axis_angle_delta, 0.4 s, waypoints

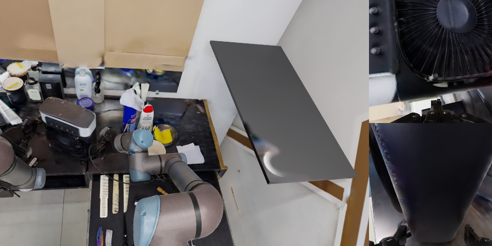R 618 273 44, 8 68 -73, 99 -12 0, 81. L 633 501 144, 95 -25 -21, -18 16 -97, 1. Camera 1 5 1121, 64 -7 -76, 16 -96 22

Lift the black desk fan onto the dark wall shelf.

right position: 0.1 1.0 -0.1; gripper: 8.0
left position: -0.2 -0.1 0.2; rotation: 0.07 -0.41 0.91 0.5; gripper: 0.0
